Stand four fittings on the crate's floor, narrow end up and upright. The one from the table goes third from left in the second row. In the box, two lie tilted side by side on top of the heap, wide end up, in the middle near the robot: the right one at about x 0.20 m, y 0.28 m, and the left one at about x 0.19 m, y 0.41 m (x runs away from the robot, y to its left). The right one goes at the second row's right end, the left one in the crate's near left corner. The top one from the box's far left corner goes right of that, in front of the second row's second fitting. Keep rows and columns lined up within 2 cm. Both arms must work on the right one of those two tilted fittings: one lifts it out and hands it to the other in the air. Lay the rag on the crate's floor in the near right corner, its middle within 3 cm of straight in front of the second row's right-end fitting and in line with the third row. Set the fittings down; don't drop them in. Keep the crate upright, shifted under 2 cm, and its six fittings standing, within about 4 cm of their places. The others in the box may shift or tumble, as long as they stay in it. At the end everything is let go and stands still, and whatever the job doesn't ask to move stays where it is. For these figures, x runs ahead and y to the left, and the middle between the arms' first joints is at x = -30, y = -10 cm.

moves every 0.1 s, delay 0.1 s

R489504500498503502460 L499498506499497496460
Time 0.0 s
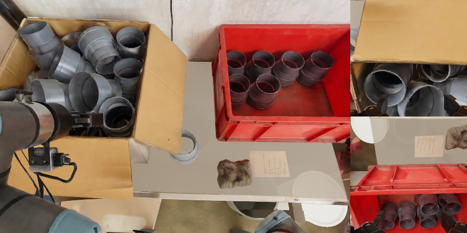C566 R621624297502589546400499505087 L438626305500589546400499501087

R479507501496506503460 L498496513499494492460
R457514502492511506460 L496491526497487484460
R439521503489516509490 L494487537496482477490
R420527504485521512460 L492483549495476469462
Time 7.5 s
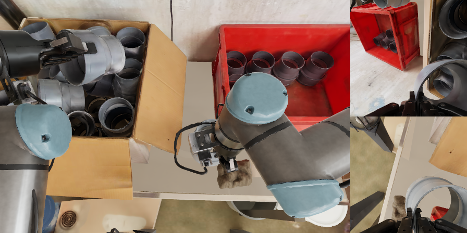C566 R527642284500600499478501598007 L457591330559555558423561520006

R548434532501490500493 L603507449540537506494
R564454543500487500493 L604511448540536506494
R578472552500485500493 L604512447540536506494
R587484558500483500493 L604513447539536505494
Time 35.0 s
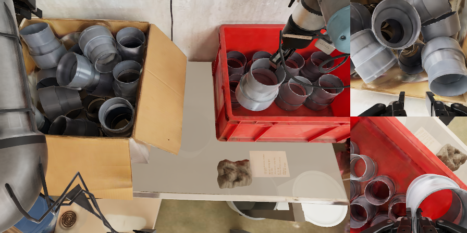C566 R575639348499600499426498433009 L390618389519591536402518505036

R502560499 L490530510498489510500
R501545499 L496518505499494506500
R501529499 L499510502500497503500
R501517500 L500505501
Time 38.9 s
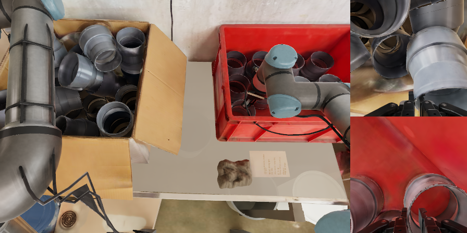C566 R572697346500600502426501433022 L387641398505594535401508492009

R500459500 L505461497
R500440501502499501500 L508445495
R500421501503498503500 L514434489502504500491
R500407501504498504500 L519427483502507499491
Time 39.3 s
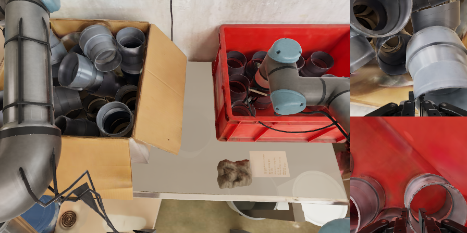C566 R572690346500600502426501432022 L388634397505594534401508492009

R499398502505497506500 L530424470504513498491
R498392502505497507500 L539420458505518497491
R494390504506496507514 L551423449506523496491
R490389506506496507514 L560426443506527496491
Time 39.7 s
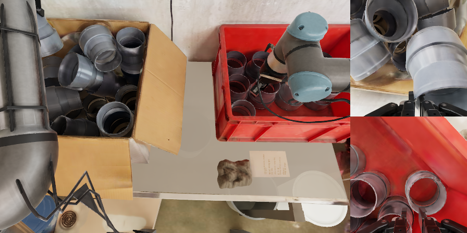C566 R571667346495600505428500431022 L394617391510593535401510501009

R485390510506496507514 L571435442507529495491
R480391512506496507514 L580445442507530495491
R475392516506496507506 L590458447507531495491
R470394518506496508500 L597469451507531495491
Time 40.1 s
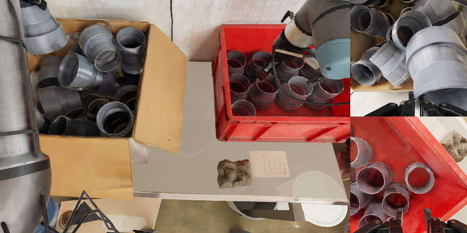C566 R568641349489599509430499428036 L410601378522591536404513525009

R467399519505496508500 L602480456507530495491
R466402520505496507500 L605488459506530495491
R467416520505496507500 L607492462507529495491
R468429519505497507500 L608495463506529495491
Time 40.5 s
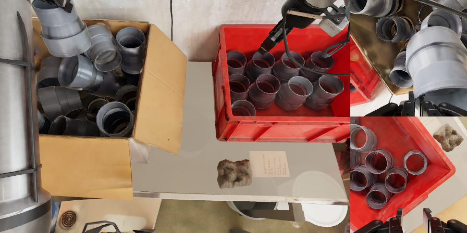C566 R561616354483598513433498426036 L434596368535588534414515549009

R470456518505497506500 L609498464507529495491
R472479517505497506500 L609500464507529495491
R478497513504498505500 L609504466507529495491
R484507510503498504500 L609508467507529495491
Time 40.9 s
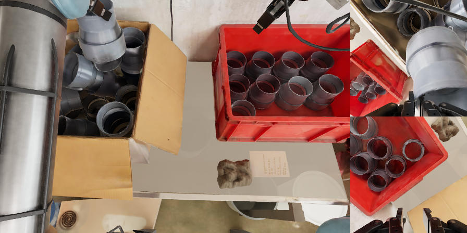C566 R553604358477596516435497424036 L460595359546584528429516569009

R490508507502499502500 L608514469506529495491
R494507504 L608519471506529495491
R497504502 L607525474506529495491
R498501500 L606530476506529495491
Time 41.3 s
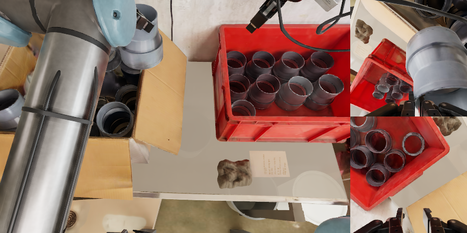C566 R550606360475595518436497424036 L487599352555581520448515584009

L606534478507529495491
L605536479507529494491
L603538480506529495491
L600537480506528495491
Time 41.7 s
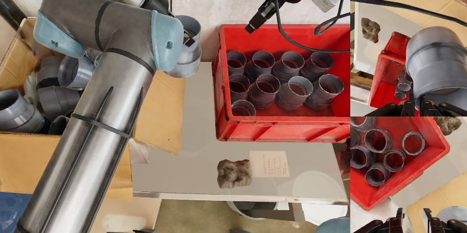C566 R550606360475595518436497424036 L512607347562578510471512595009

L588533482505525495491
L577529485505521496491
L558521488504516497491
L542515491503512498491
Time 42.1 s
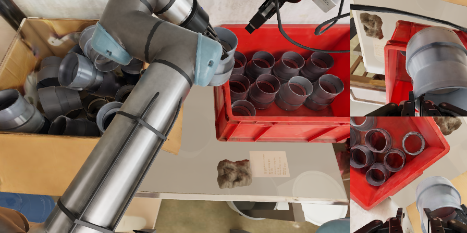C566 R550606360475595518436498423036 L534615343565576499492508599009

L527509494502507498491
L516505497501504499491
L508502498
L504501499
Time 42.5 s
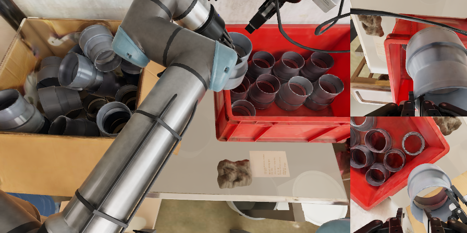C566 R550606360475595518436498423036 L542618341566575496499507600009

L502500499
hold
hold
hold
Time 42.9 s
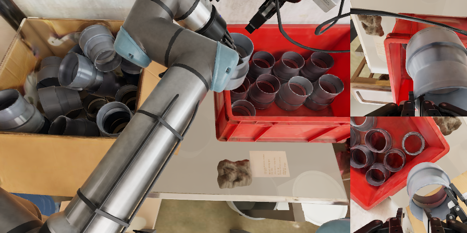C566 R550606360475595518436498423036 L543618341566575495499507600009

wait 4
R501512502500500503500
R501523503500501506500
R498535505500501507500
R495542505501501507500
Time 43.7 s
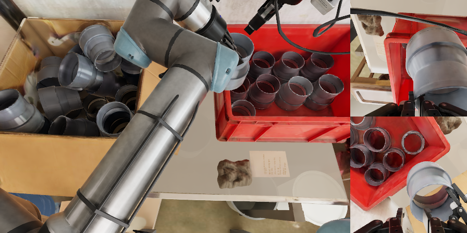C566 R550608361473595518436496424036 L543618341566575495500506600009

R492542506501501505500
R491540506501500503500
R492530504500500502464
R494521503500500501464
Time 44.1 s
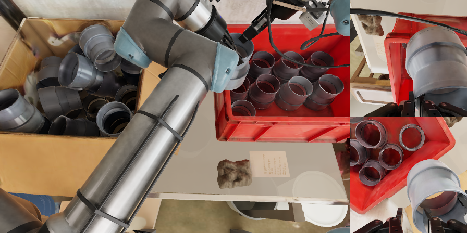C566 R548618362469593519435494424036 L543618341566575495500506600009

R495512501500500501464
R497506500
R498503499500500500474
R500501500500500499488
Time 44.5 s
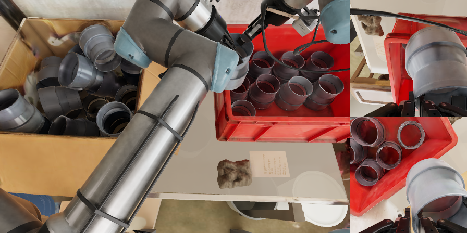C566 R547622363467593519436493424010 L543618341566575496500506600009

R502501501501500499491
R502501501501500499491
R502500501501500499491
R502500501
R502500501
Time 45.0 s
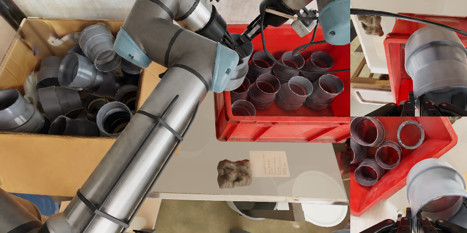C566 R546622363468593519436493424009 L543618341566575496500506600009

R502500501
R502500501
R502500501
R502500501
R502500501 L500500500500501500521
R502500501 L500499500500501500521
R502500501 L499499500500501500521
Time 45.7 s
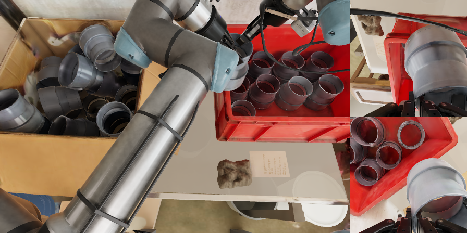C566 R546622363468593519436493424009 L543618341566575496500506600009

R502500501 L499499500500500500521
L491490501500500500512
L484482502
L467466501
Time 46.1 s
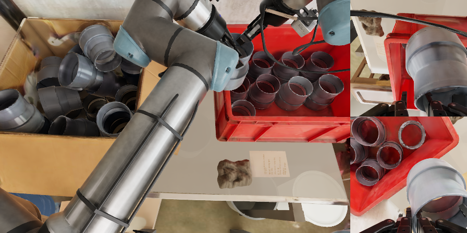C566 R547622363468593519436494424009 L542617341566575495500506600029

L453452501
R510500497 L435446492
R519499495500498500491 L420443484
R538498491501495500491 L410447474
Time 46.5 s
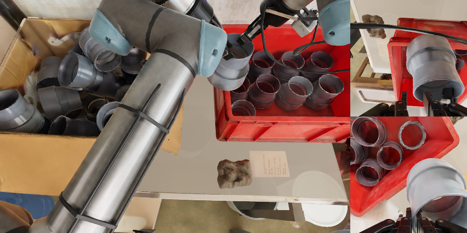C566 R548623363468593519436494424009 L532608341566575495500506600029

R553498487501493500491 L405452467
R571498483502490499491 L412460466
R584497479503489499491 L420466467
R593498477503488499491 L439475474
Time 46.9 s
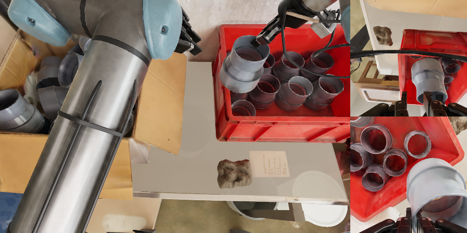C566 R560623360468593518440495420009 L510596335566575495500506600029

R598498476503487499491 L454482480
R593507477503487499491 L471488487
R588517478503488499491 L483493492
R571537481503490499491 L491496496
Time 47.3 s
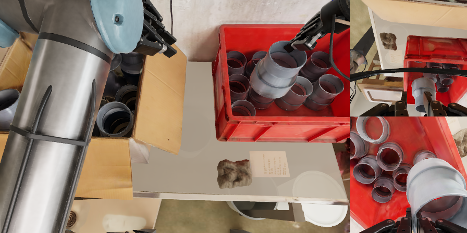C566 R583623355467593517448498414009 L497591329566575495500506600029

R556554485502492499491 L496498498
R537570490502495499491 L498499499
R522581494501497500491
R511579496
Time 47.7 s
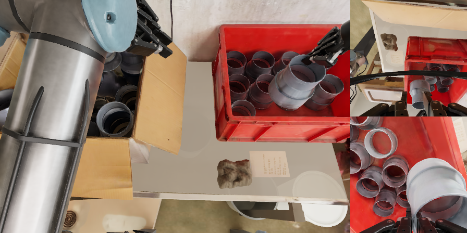C566 R597635352467593517454500411009 L496590329566575495500506600029

R505573497
R502556498
R500542499
R500527500
